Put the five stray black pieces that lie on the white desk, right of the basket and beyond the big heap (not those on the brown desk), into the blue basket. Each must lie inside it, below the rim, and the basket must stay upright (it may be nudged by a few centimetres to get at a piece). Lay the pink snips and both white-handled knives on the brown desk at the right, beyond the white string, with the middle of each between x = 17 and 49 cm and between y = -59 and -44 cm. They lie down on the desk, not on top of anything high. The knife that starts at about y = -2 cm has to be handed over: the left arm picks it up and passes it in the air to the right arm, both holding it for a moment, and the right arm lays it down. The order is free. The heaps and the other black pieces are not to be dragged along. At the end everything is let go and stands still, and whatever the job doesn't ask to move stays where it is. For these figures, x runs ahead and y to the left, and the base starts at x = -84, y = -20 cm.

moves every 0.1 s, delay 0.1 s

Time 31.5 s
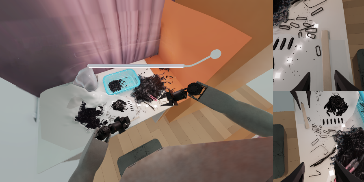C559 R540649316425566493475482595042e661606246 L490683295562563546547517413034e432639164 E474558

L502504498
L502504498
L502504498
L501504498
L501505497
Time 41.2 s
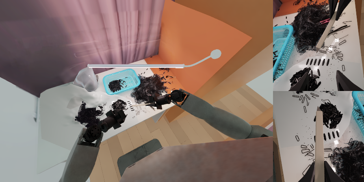C559 R519657316422563505492482598013e646624245 L483646298554551567559533426038e431636157 E474558

R518503519497513502490 L483503493500485495500
R527503530496520504490 L479502493500482493500
R520502525498516503490 L482502494500485495500
R519507517496514503490 L487506490499486494500
R524504525495519505490 L478502493501481493500
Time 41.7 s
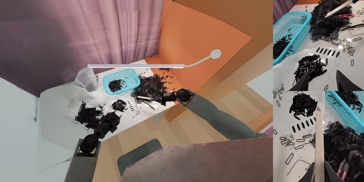C559 R528658326423560520515486598013e644626236 L474646296541546578577528443038e442636146 E474558

R533500542497526505490 L470502493501476492500
R532506538496525504490 L476506489500477490500
R527506535495524506490 L476504490501477490500
R528504538496525506490 L473503491501476491500
R526504543497525505490 L473503492501476491500
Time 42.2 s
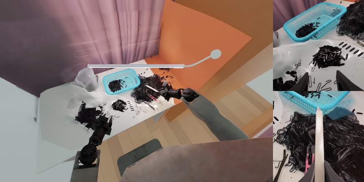C559 R546661348435557551558494581013e632635227 L457647294510539591597518482038e464637138 E474558

R522501547498525505490 L473502492501477491500
R516500551498525504490 L472502492501477491500
R513501554498525504490 L471501493501476491500
R506502558499525503490 L476501494501479492500
R502502561500525503490 L481501495502483493500
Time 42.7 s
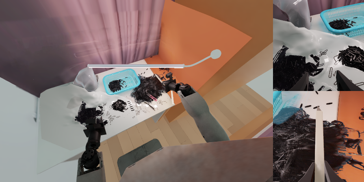C559 R557664373462557573588499547013e609645231 L442647291477538590597505522038e487639139 E474558

R499504565499525502490 L487501496501488495500
R497505571499526501490e427508553 L492501497500492497500
R494507576498525501490e426500562 L497501498500497498500
R490508582497525501490e424493571 L498502499
R484510587496523500490e426484580 L499502499
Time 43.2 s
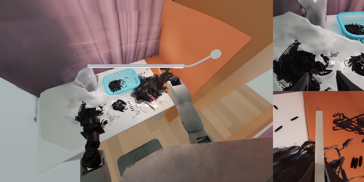C559 R558668398487558580599500517013e584650248 L437647290468537587594500534038e497639143 E474558

R479512593495521500490e428475589
R473514599494518500490e431464598 Le494499497
R469515605494517500490e433453607 Le493499497
R470520598494515500490e442448603
R471524591493513500490e449444599
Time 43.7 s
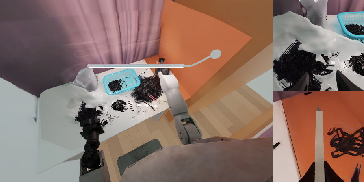C559 R554675423501563578600500499013e567643273 L437647290468537587594500534038e496639142 E474558

R475528576494510501490e459448586
R480530561494507501490e468453573
R486526545495505500490e477461557
R491519531496504500490e485470541
R496509518e493481524
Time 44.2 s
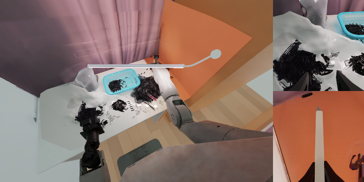C559 R547684442506566575600500492013e558633291 L437647290468537587594500534038e496639142 E474558

R502506506
R506504500
R505504498
R504500499
R504500500
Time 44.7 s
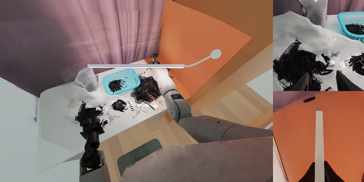C559 R548685443506567574600500491013e557630296 L437647290468537587594500534038e496639142 E474558

R504501499
R503500500
R503500500
R502500500
hold
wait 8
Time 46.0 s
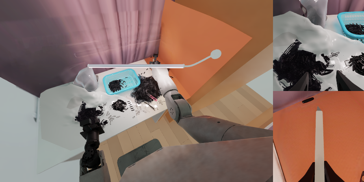C559 R548685443507567574600500491013e557630296 L437647290468537587594500534038e496639142 E474558

hold
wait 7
R500499500500500500524
R499499500500500500524
R499492499501500500519
R496484496
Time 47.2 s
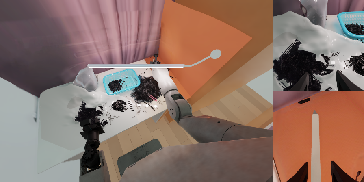C559 R550684443508566574599499490035e558631294 L437647290468537587594500534038e496639142 E474558

R496470490504499501500
R497458487506499501500
R505464467506499500500
R512475449505498500500
R519488434504498500500e524534431
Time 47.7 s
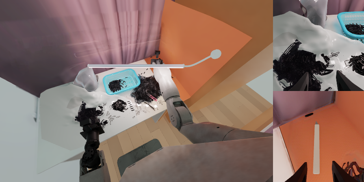C559 R551668431506560580600500492035e561639280 L437647290468537587594500534038e496639142 E474558

R523495425503497500500e530533424
R524493419503497500500e533529420
R526490414503497500500e535525415
R527490409502497501500e535520411
R528492404501498502500e536515406
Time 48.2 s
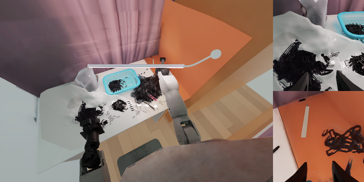C559 R558667409505558581600500495035e569648258 L437647290468537587594500534038e496639142 E474558

R530494399500499503500e536510402
R531496394499499504500e535504398
R532497391497500505500e534498395
R533498387496501506500e534492392
R534499384495502507500e534485389
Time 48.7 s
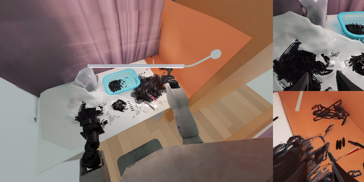C559 R566668382501559581600504496035e579651232 L437647290468537587594500534038e496639142 E474558

R534500381494503507500e535478387
R536502379493504508500e537470384
R537503376492504508500e539461382
R533512391493504507500e541461396
R529521406494504506500e541461411
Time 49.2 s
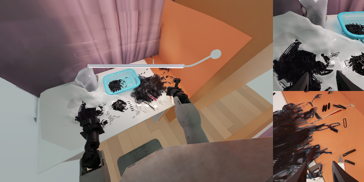C559 R573671354499564577599510493035e588647206 L437647290468537587594500534038e496639142 E474558

R523525427495503504500e539466432
R517528447496502503500e535473453
R511523466e529480472
R506513485e520489490
R502502499
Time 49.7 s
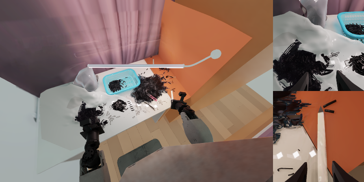C559 R580683334499569573599513489035e598639188 L437647290468537587594500534038e496639142 E474558

R498493505
R497493503
R498494502
R498495502
R498495502
R499495502
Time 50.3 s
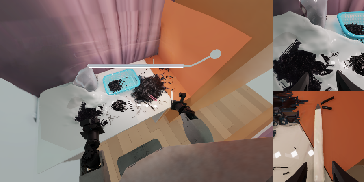C559 R579682335498568574599513490035e600638188 L437647290468537587594500534038e496639142 E474558

R499496502
R500497501
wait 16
R500500503
R500500506
R499500508
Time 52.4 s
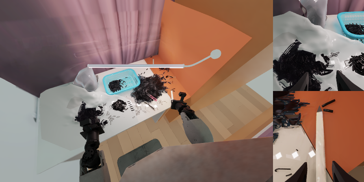C559 R579681336498567574598514490035e600639189 L437647290468537587594500534038e496639142 E474558

R499501508e509501510
R500501508e511500510
R501500509501498499500
R501500509
R501502505
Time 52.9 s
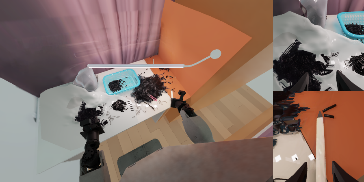C559 R580682340498567574599513490035e603640193 L437647290468537587594500534038e496639142 E474558

R499504502
R499505500
R499506500
R499504500
R499504500
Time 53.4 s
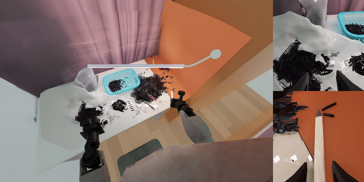C559 R580684340498567574599514490035e603640194 L437647290468537587594500534038e496639142 E474558

R499503501
R499503501
R499505500
R500500500
R500500500500500500500
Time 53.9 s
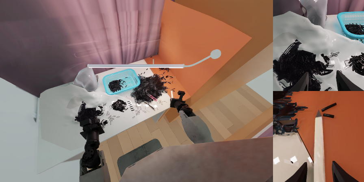C559 R580685341498566575599514490035e603640194 L437647290468537587594500534038e496639142 E474558

hold
hold
R500502499500500500474
R500503499500500500474
R499503499499500500487
hold
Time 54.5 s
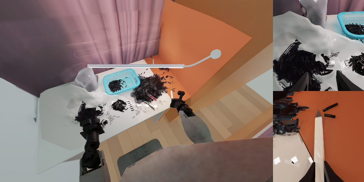C559 R579685341497565576599514491012e603640194 L437647290468537587594500534038e496639142 E474558

hold
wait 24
R500493499501500500500
R500484500503500500500
R499468505506500499500
R496454510508500499500
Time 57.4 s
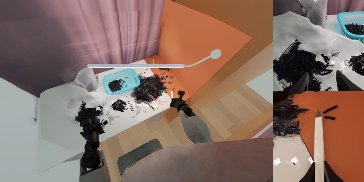C559 R579681342498563577599514491012e603641196 L437647290468537587594500534038e496639142 E474558

R490463534507499497500
R484477556505498496500
R481484574505498495500e488523573
R476483582505497496500e487520581
R476485585504497495500e486516586
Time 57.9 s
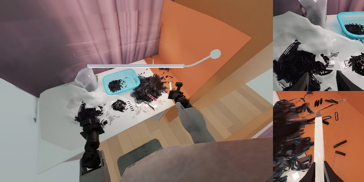C559 R574672361500558581599509493012e600646212 L437647290468537587594500534038e496639142 E474558

R477488590503497494500e486511591
R477488596503498495500e483506596
R477487602503498496500e480500601
R477489607502499497500e475495605
R477491612501500499500e471488610
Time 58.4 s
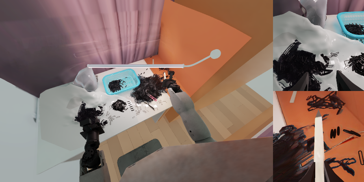C559 R566674391501558581600504496012e594649242 L437647290468537587594500534038e496639142 E474558

R478493618499501501500e465481614
R479495624497501504500e460472620
R479497630496502507500e455462626
R479499636495503509500e450450633
R481503630494504509500e450444629
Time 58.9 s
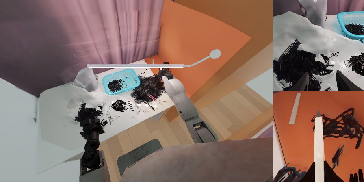C559 R562677417501561579600506494012e586645267 L437647290468537587594500534038e496639142 E474558

R483506625494504509500e451437626
R486512608494503508500e456438613
R490516593494503507500e461440600
R493515576495502506500e467446584
R496513560496502505500e473453568
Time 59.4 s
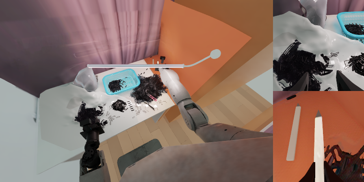C559 R559683439499565576599512492012e578635290 L437647290468537587594500534038e496639142 E474558

R498509544497501503500e480462551
R499507528497501502500e487473534
R501502513e494485517
R502498504
R503498501
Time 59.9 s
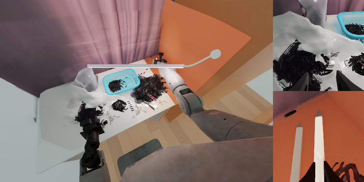C559 R557685449498567575599514491012e573627302 L437647290468537587594500534038e496639142 E474558

R502498501
R502497501
R502497501
R502498501
R501498500
R501498500
hold
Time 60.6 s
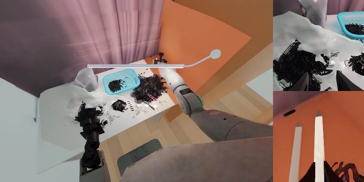C559 R558685449497566575599514491012e573627302 L437647290468537587594500534038e496639142 E474558

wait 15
R500501500500500500528
R499503499500500500528
R502494497500501497518
R506487495501502494500
R505474489503501491500
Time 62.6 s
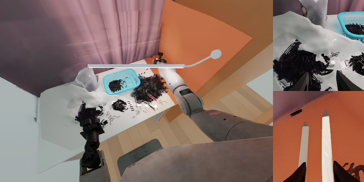C559 R558681447501565576599510491039e575630298 L437647290468537587594500534038e496639142 E474558

R500463485505498490500
R498465466506494492500
R499474448506490495500
R502486431505487497500e549532434
R503491419505485499500e558529426
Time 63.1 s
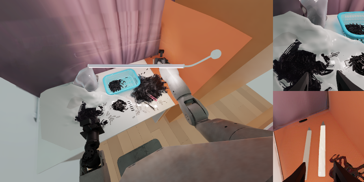C559 R557668435500559581600501499039e583637286 L437647290468537587594500534038e496639142 E474558

R501489410505482500500e565523420
R499485402506480500500e572517416
R498484394506478500500e579509412
R496485386505475500500e586501409
R493488377504472500500e591492407
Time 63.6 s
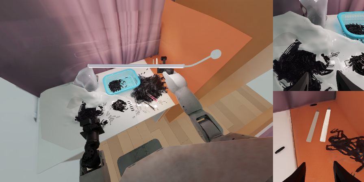C559 R557666413487555583599500515039e600643265 L437647290468537587594500534038e496639142 E474558

R491489370504469500500e596482406
R488492363502466500500e599472408
R485494359501464500500e600464412
R485495376500468500500e586464425
R482498372499466499500e586457430
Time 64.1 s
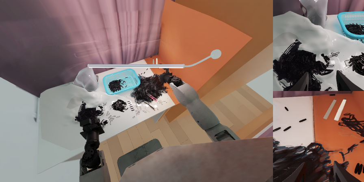C559 R556666387470553579593499536039e619641246 L437647290468537587594500534038e496639142 E474558

R484498391499471499500e571461443
R483501387498469499500e571455447
R482504384497467498500e571449452
R482507381496466498500e569445458
R484510393496469498500e559449466
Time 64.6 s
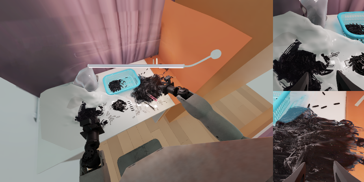C559 R550667355446554565577499564039e639629230 L437647290468537587594500534038e496639142 E474558

R486513404496473498500e549454474
R491518431497480498500e533467483
R495523457498488499500e516482490
R501517486499497499500
R502508503
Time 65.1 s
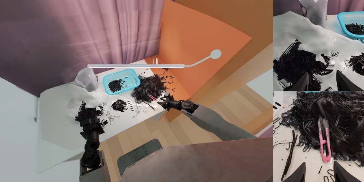C559 R547676331435558548560502580039e651620223 L437647290468537587594500534038e496639142 E474558

R499499506
R499497504
R500498502
R499498501
R499498501
R499498502
R500498501
R500498501
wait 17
R498499503500499500500
R497499505500497500500
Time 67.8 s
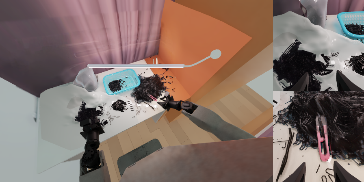C559 R547675333435557550561500579039e650620224 L437647290468537587594500534038e496639142 E474558

R497498508500496500500
R497498507500495500500
R498498508500496500500
R498498507500496500500
R497498507500496500500
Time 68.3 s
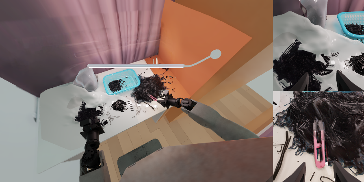C559 R546675337431556546556500583039e650621229 L437647290468537587594500534038e496639142 E474558

R497501505500497500500
R497503504
R496505501
R496505501
R496504502
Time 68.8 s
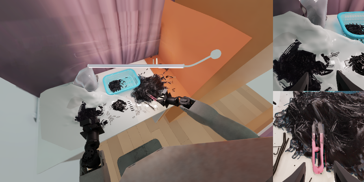C559 R544677339430556545554500584039e649622233 L437647290468537587594500534038e496639142 E474558

R496504502
R496505501
R496505501
R497505501
R497505501
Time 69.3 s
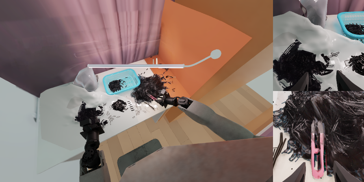C559 R542680340430556545554500584039e647624234 L437647290468537587594500534038e496639142 E474558

R497505501
R497505501
R498505500
R498506500
R499504499
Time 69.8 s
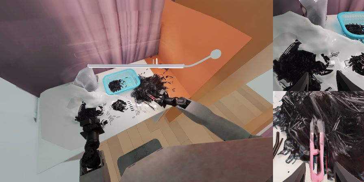C559 R542683341430556545554500584039e646625234 L437647290468537587594500534038e496639142 E474558

R499503499
R499504499
R499503499
hold
hold
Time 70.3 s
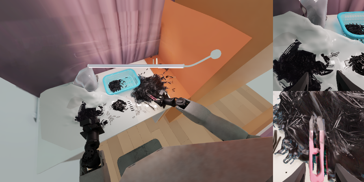C559 R541684341430556545554500584039e645626234 L437647290468537587594500534038e496639142 E474558

hold
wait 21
R500500500500500500470
R500501499500500500470
R502501503500501499484
R503501503500501499490
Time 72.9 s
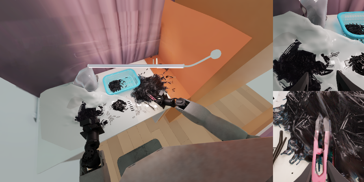C559 R540684339428555543552501585021e645626234 L437647290468537587594500534038e496639142 E474558

R504501503500501499490
R504501503500501499490
R504500503
R504500503
R503501503
R502500502
R502500502
R502499501
R502499501
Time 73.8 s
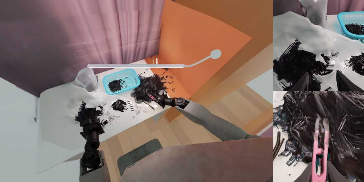C559 R540684341429555544553501585021e645626235 L437647290468537587594500534038e496639142 E474558

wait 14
R500492500
R500486500
R498470499501500502490
R496453501502499503490
R497447518502505503490
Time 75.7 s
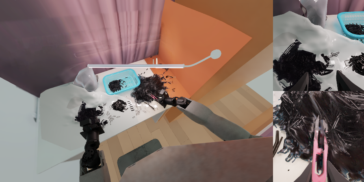C559 R542675341431557545555501583020e644626235 L437647290468537587594500534038e496639142 E474558

R501451535502512503490
R503466553502518503490
R502480560501521503490
R500486565501522503490
R501487566501522503490
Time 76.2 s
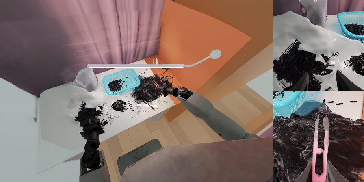C559 R549668368453557567581498558020e632634241 L437647290468537587594500534038e496639142 E474558

R498487568500522503490
R497488570500522503490e436525537
R493491573499521502490e432520546
R491493578498522502490e427514554
R486496583496521502490e423507563
